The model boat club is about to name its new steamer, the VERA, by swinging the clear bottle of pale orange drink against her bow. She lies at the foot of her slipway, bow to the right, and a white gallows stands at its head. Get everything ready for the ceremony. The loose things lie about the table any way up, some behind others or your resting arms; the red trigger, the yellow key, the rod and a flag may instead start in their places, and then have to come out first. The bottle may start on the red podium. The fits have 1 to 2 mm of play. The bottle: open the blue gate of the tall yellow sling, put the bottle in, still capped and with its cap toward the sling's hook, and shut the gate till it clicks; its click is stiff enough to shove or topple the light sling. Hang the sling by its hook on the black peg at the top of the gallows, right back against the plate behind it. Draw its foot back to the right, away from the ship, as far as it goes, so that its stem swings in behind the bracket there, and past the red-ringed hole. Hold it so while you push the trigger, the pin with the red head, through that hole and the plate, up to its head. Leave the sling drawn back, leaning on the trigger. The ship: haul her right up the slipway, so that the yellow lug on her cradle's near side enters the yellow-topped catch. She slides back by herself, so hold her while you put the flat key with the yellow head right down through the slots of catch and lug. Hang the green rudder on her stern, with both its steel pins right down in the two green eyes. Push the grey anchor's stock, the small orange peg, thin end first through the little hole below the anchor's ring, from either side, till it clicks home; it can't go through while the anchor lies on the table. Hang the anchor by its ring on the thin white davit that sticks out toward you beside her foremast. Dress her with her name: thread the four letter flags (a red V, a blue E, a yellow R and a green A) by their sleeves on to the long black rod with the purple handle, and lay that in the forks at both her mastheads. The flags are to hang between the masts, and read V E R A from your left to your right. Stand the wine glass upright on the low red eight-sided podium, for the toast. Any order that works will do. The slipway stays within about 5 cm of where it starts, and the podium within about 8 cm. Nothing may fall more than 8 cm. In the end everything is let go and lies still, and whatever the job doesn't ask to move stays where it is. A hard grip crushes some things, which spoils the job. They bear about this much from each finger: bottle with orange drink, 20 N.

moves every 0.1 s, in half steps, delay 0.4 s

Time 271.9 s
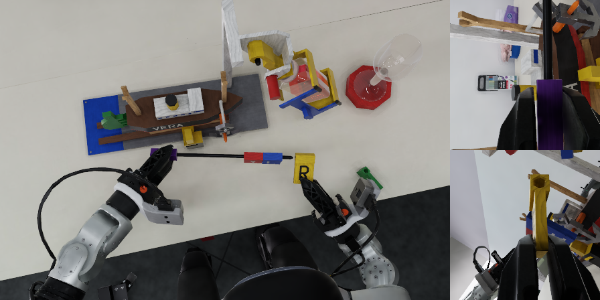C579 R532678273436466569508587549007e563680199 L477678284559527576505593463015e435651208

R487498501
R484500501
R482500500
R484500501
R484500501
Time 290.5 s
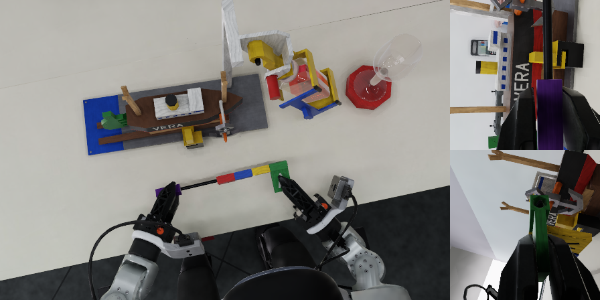C579 R523687275432481570501596527007e561682201 L477690271537527589514593466015e439656195

R481500494
R483500494
R483500494
R481502494
R483502494
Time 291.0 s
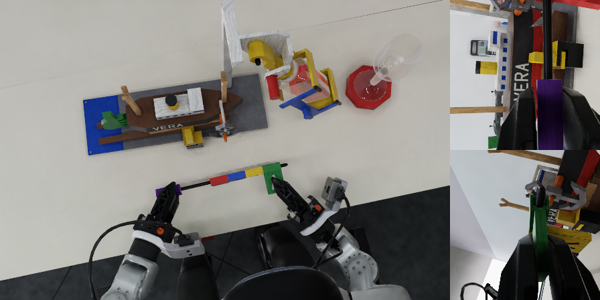C579 R520687274431481570501596527007e559682201 L477690271537527589514593466015e439656195

R481500494
R481500494
R481500494
R487500495
R491500496
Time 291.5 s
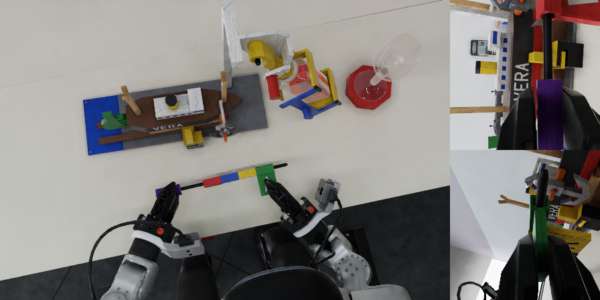C579 R517687273431481570501596527007e557682200 L477690271537527589514593466015e439656195

R495498497
R495498497
R495498497
R494498499
R496500499
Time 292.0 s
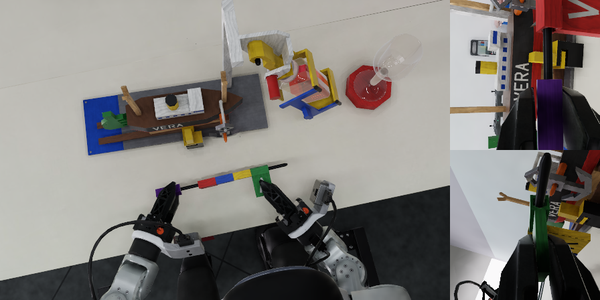C579 R515688273431481570501596527007e556682200 L477690271537527589514593466015e439656195

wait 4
R500500500500500502514
R500500500500500502514
R500502500500500500510
hold
hold
hold
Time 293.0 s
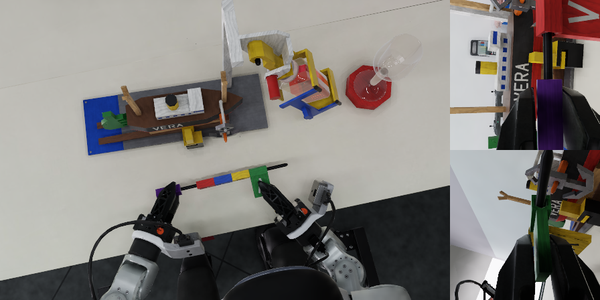C579 R515687273431481570501596527014e556682200 L477690270537527589514593466015e439656195

R513502486
R526506475
R535506468
R537502471
R524500482 L494488501507504504490
R514498493 L485478501513508507490
R506498499 L474458505522514511490
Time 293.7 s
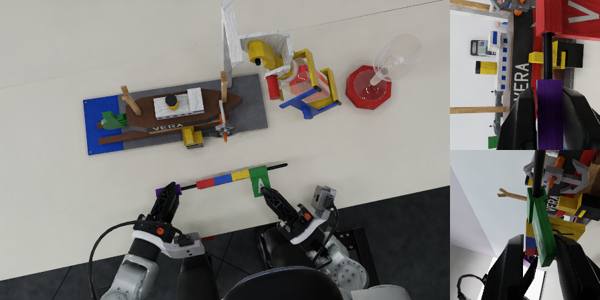C579 R517689269431482570500597526019e557680198 L477690270537527589514593466015e439656195

R506500501 L467444510526518512490
R504502501 L464432517529522510490
R504502501 L460424524529524506490
L469444520520516502490
L468446526518512502490
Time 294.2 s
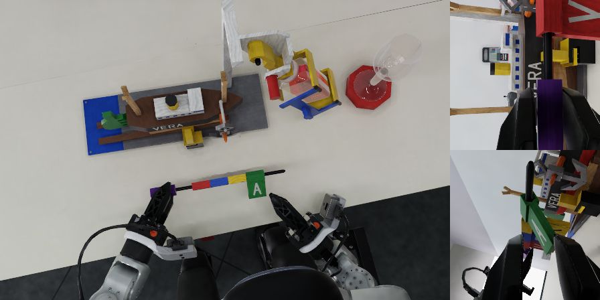C579 R520689266431480569500596527019e559678196 L474686270542522588506596473015e437650196

L465438534518512502490
L465446532516510501490
L464446535513508499490
L462444545513504499490
L465456540508502500490
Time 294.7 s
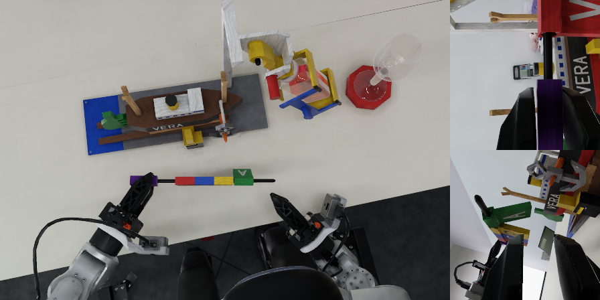C579 R520689267431481570500596527019e559678195 L468674274555510583498599489015e436640201

L464466546505496497490
L462464555503492496490
L465464550505490495490
L465474552499486496490
L468476555499482496490
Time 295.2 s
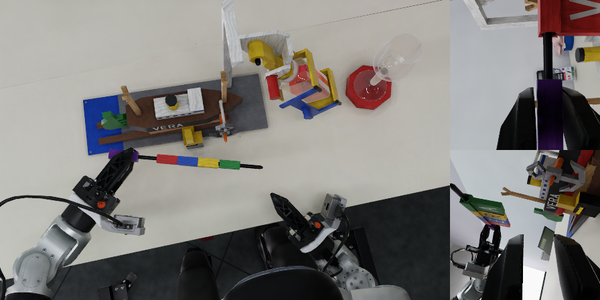C579 R520689267431481570500596527019e559678195 L463663282561503579497600499015e435642205

L469470559501480494490
L473480539501484496490
L477480534501484494490
L479480532501484496490
L483476535503484495490
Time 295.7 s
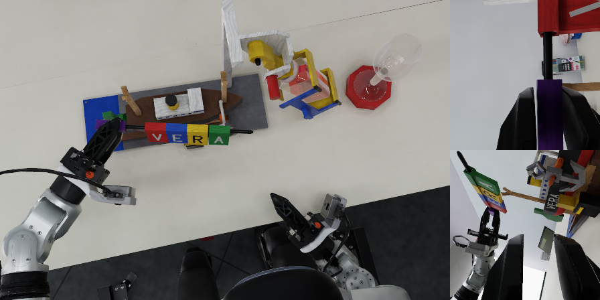C579 R520689266431481570500596527019e559678195 L459658293557501582498600500015e435648212

L484478529503486495490
L485480525503488495490
L485478521503490496490
L487476522503490496490
L485478521503490496490
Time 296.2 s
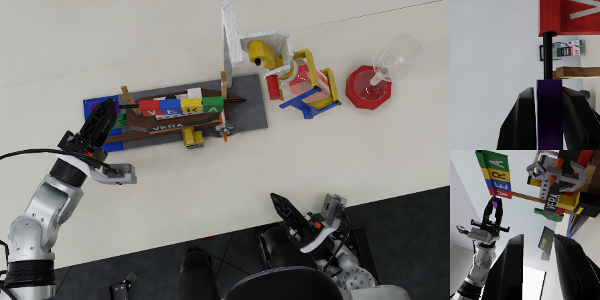C579 R520689266431481570500596527019e559678195 L456657300549503587499600497015e435650215

L488478520505490495490
L489478514505494495490
L488478510505494497490
L491478506505498497490
L491478504505498497490
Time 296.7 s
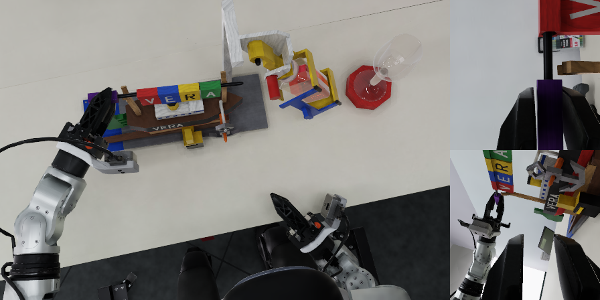C579 R520689266431481570500596527019e559678195 L455657304544503590500600496015e436652217

L491478504505498497490
L493478505505496497490
L491480504504496499490
L495486503
L498492502
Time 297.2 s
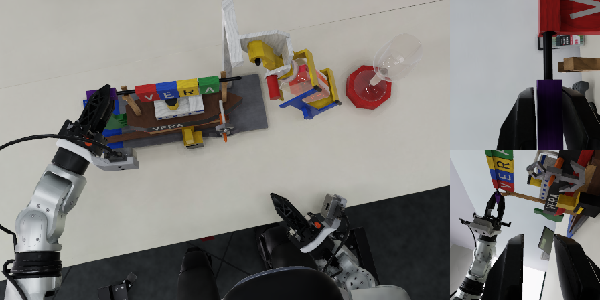C579 R520689266431481570500596527019e559678195 L455657305543504590501600496015e436652218

L496496501
hold
hold
hold
hold
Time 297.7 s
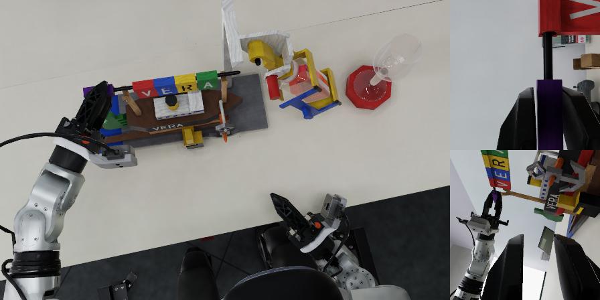C579 R520689266431481570500596527019e559678195 L454655306542501591502600498015e436652218

L500504500
L500506500
L500512500
L502518500
L502522500
L502526500
L502526500
L502524498
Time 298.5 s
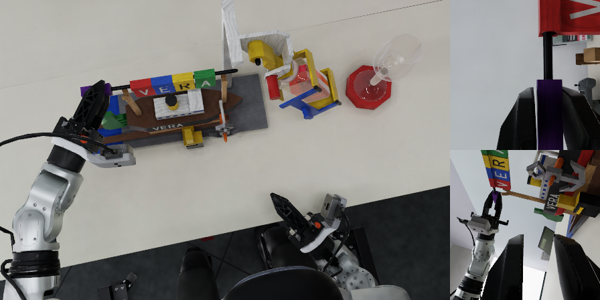C579 R520689266431481570500596527019e559678195 L453655306541501591502600498015e436652218

L502524498
L504526499
L504524499
L502526498
L502526498
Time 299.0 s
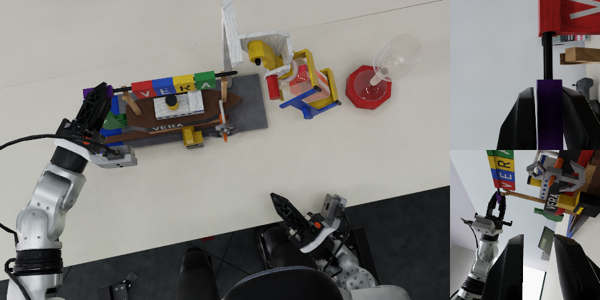C579 R520689266431481570500596527019e559678195 L453657306541501591502600499015e436653219

L504526499
L504520499
L504514499
L502512498
L504510499
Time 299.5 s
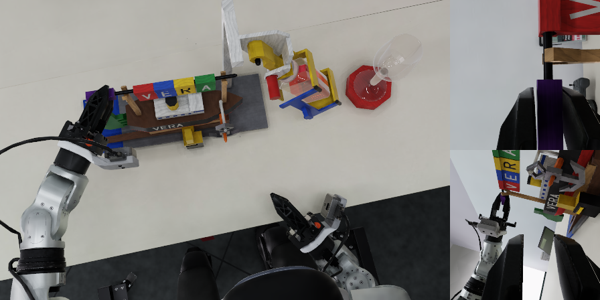C579 R520689266431481570500596527019e559678195 L453661306541501591502600499015e437654219

L504510499
L504510499
L504508499
L502506498
hold
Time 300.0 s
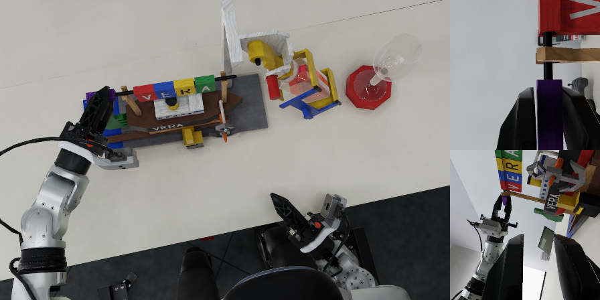C579 R520689266431481570500596527019e559678195 L453662306541501591502600498015e437655219

hold
hold
L502502500500500498514
L502502500500500498514
L500500500500500500511
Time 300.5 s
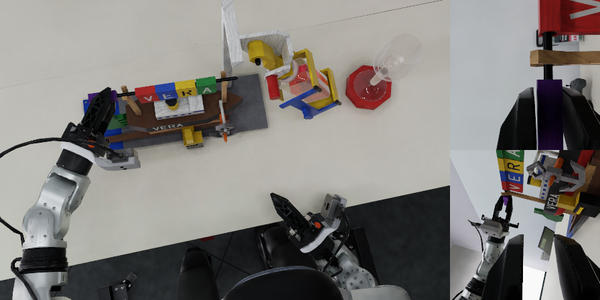C579 R520689266431481570500596527019e559678195 L453663306541501591502600498015e437655219

hold
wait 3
R516494510504502491531 L494500491
R531490519508502483531 L490498480
R551482531514504472517 L486496467
R563478540519506467500 L485488462
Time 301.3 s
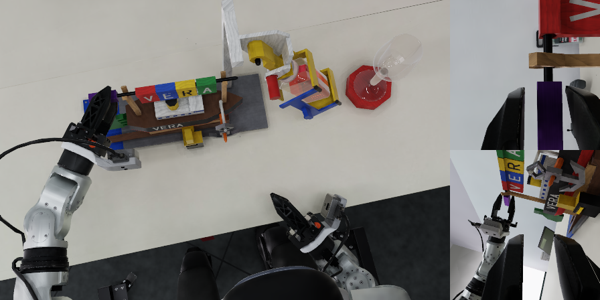C579 R520689266431481570500596527019e560678196 L454663306541501591502600498028e437655219

R549482530515506477500 L491488474
R550482533515506475500 L500492469515496499522
R558480536517508469500 L505498458522492501522
R547482530513506474500 L503498466520492504512
R550482533513506476500 L510492459520488502500
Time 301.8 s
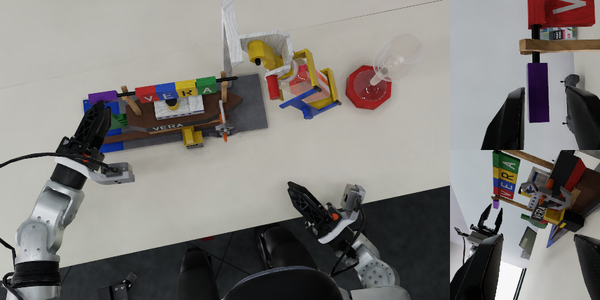C579 R529687271430487570517593533049e566678198 L451664300541503591501600496028e436653213

R558482536516506471500 L514498444520482502500
R551484531513506474500 L514500450516484501500
R553486531513508476500 L512488460510490502500
R553486531513508476500 L506494460502494500500
R552486533513508474500 L507506457495494497500
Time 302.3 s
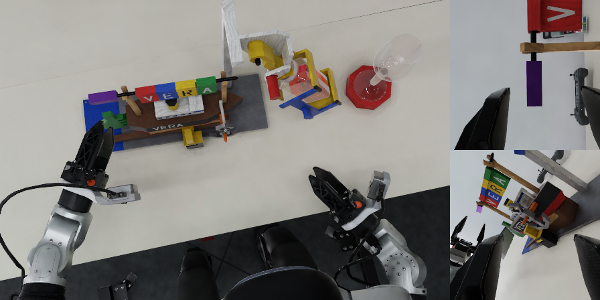C579 R539685277430494571535584541049e572677201 L452667291535494594501600506049e436651206

R540488525512508482500 L504496472
R525492515508506489500 L501498478498500498500
R516494510506504493500 L498504479496504499500
R511494506503502495500 L498508479494506499500
R511494506 L497506483496504497500
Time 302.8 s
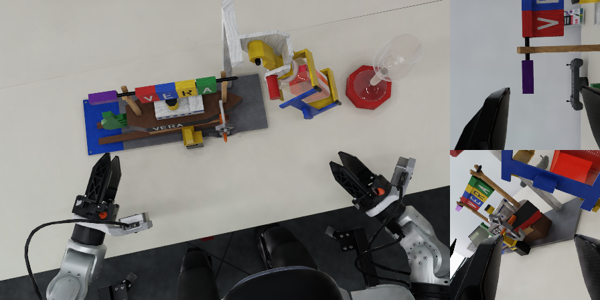C579 R548682283432501573550573546049e578675206 L454668280528493596500600507050e436646198

R509494506 L495508483496502497500e502494490
R509494506 L495508483496502497500
R507496506 L495508483496504499500
R504498503 L497508485496504499500
L498506489
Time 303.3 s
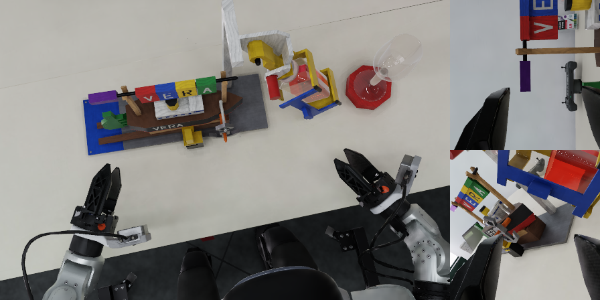C579 R550682284433501574553571547049e579674206 L454669276531496595501600504050e436641197

L497504493
L496504497
L496506497
L496506497
L497508495
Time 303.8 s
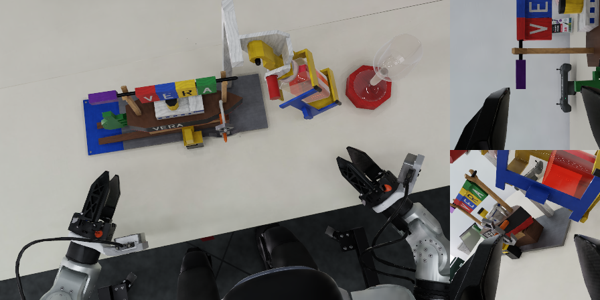C579 R551681284433501574554570547049e579674207 L453670273532498595503600501050e437640196

L499508496
L498504498
hold
hold
hold
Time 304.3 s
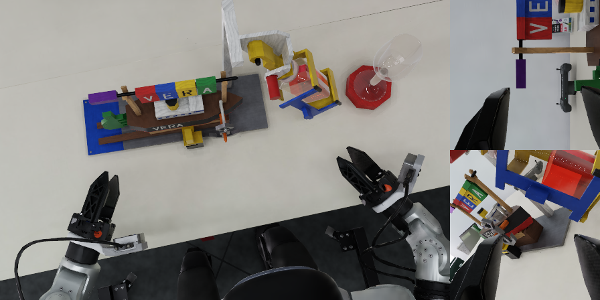C579 R551681284433502574554570547049e579674207 L453670273533498595502600501050e437640196

hold
R503504517493506503500 L527500510496502491460
R505506536487512503500 L554502517493504482460
R507510546482516507500 L575506524489504473465
R509516545480518506500 L579514522485502472484
R510518543480520508500 L581516521483504472500
